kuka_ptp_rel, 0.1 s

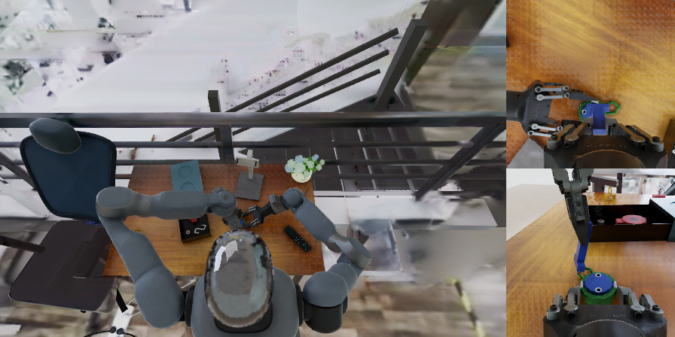R joints -23 58 -23 76 20 0 -68, 414 39 11, -20 84 -50, 97 22 -1, 52. L joints -38 -53 82 -117 3 18 64, 388 55 87, 16 -9 -98, -43 89 -16, 18. Camera -94 -32 1268, 55 1 -84, -1 -100 -1

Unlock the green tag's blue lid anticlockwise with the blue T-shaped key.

R: GRIP(10.6)
L: PTP_REL {A1 1.26, A2 2.48, A3 -0.88, A4 0.03, A5 -2.12, A6 -0.82, A7 -1.66}
L: GRIP(0.0)
